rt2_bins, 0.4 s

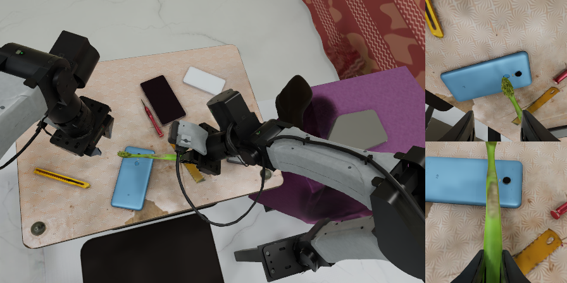R 270 -73 72, 17 66 -73, 96 -29 -4, 14. L 313 91 136, -8 -18 -98, 79 -61 4, 37. Camera 62 1 728, 33 -21 -92, -25 -96 14

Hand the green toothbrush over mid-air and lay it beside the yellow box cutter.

0 111 175 136 127 127 97 255 128 121 130 128 128 127 156
